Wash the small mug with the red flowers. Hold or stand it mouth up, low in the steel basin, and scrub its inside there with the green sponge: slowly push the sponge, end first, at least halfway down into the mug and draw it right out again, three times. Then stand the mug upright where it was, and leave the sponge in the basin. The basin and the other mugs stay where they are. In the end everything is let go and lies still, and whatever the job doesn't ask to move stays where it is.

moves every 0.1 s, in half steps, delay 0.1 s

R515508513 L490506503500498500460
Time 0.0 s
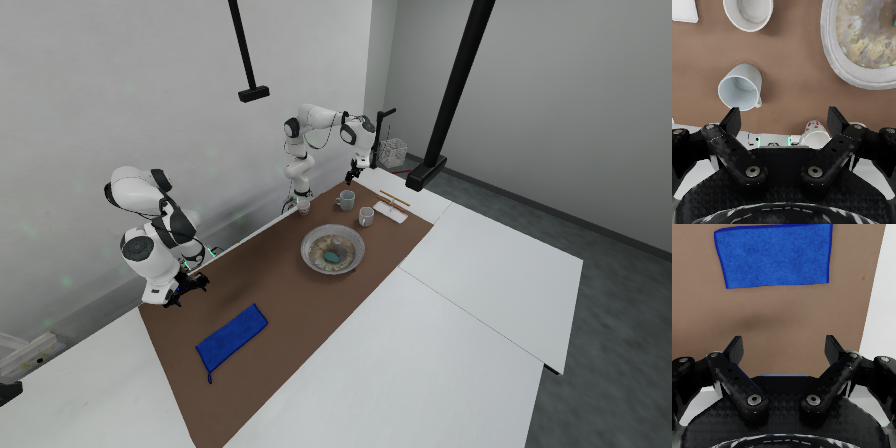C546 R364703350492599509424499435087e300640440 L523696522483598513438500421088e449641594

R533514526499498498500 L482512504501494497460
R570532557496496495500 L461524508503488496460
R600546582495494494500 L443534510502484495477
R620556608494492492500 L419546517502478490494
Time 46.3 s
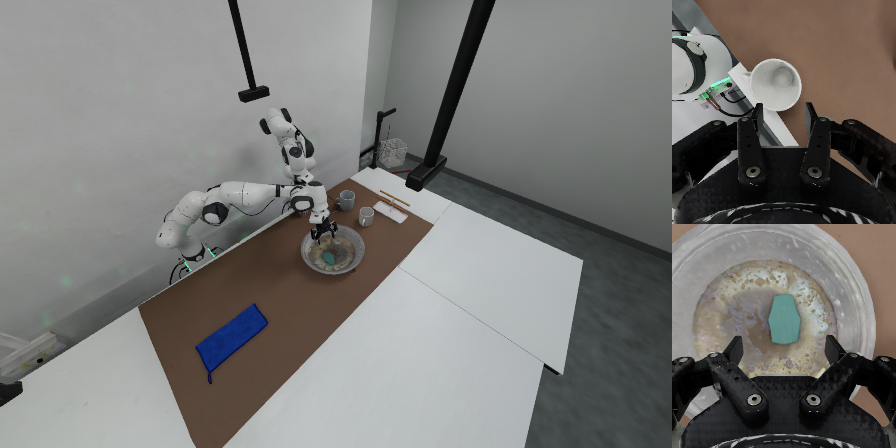C546 R487746452513596477413500451087e358680460 L445732538496598518520518404046e401653636

R496498500
R495498498
R496496497
R496496497
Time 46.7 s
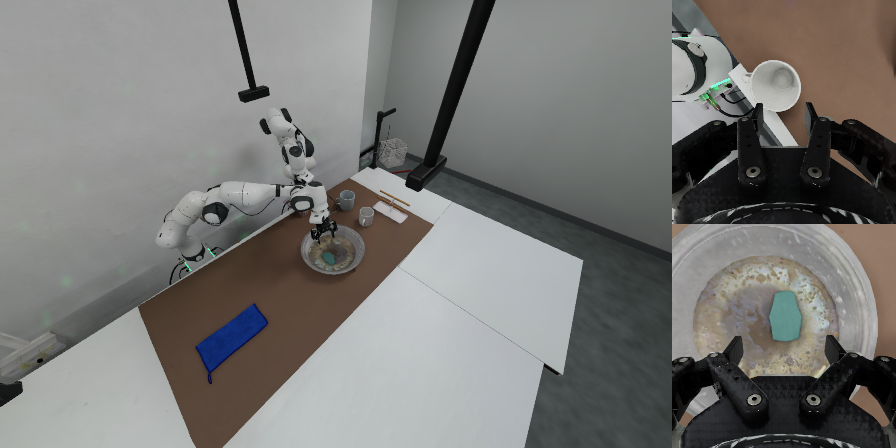C546 R487747452513597478413500451087e358680460 L445732538497598518520518404046e401653636

R496496500
R496498500
hold
hold
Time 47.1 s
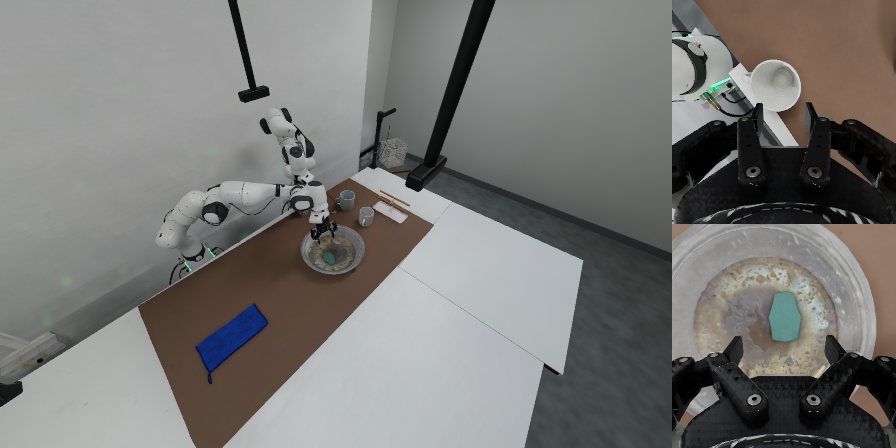C546 R486746452513597477413500451087e358680460 L445732538496598518519519404046e402652635

hold
hold
hold
hold
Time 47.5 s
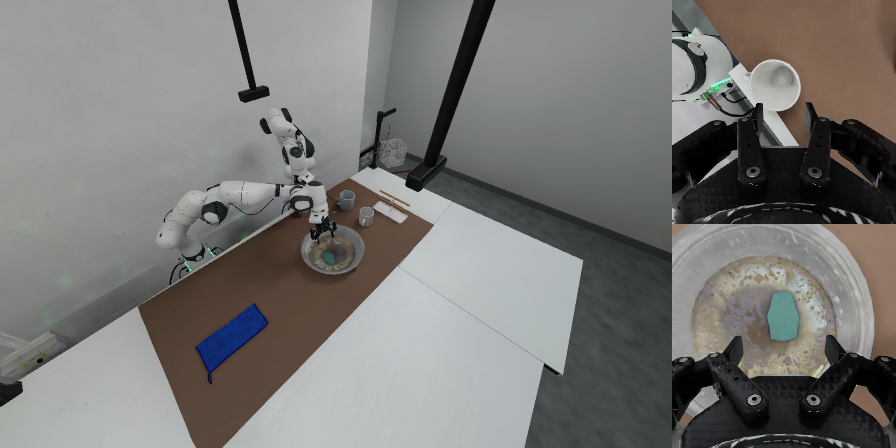C546 R486746452513597477413500451087e358679460 L445732538496598518519519404046e402652635

hold
hold
hold
hold
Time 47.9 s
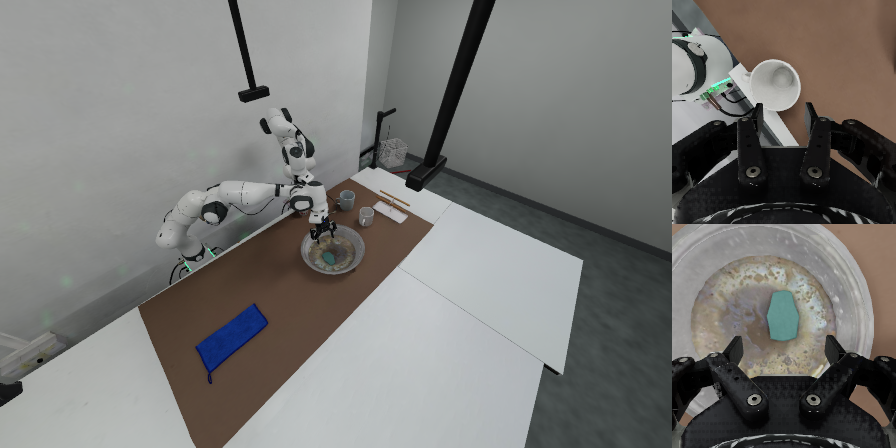C546 R486746452513597477413500451087e357679460 L445732538496598518519519404046e402652635

hold
hold
hold
hold
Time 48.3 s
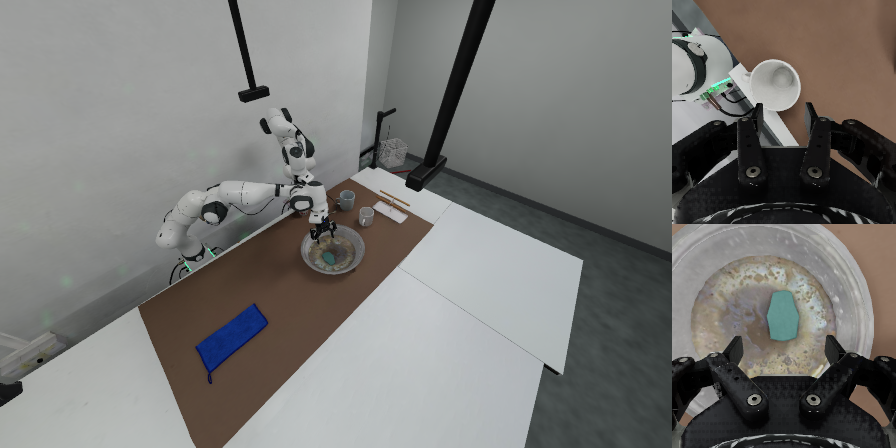C546 R486746452513597477413500451087e357679460 L445732538496598518519519404046e402652635

hold
hold
hold
hold
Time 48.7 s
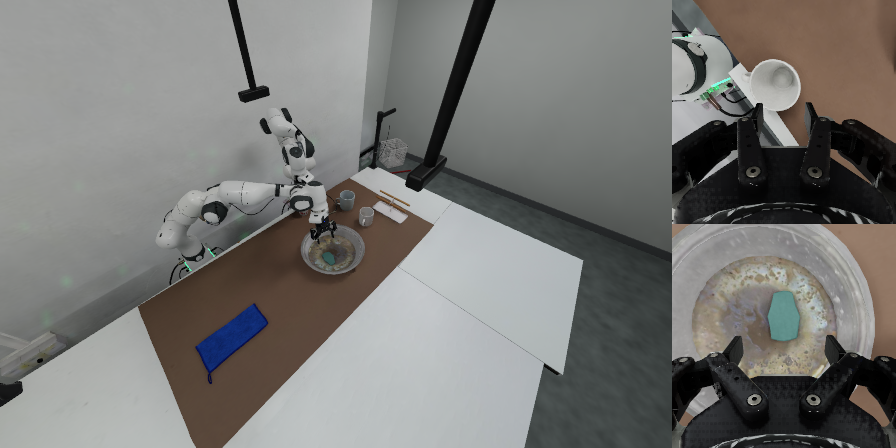C546 R486746452513597477413500451087e357679460 L445732538496598518519519404046e402652635

done
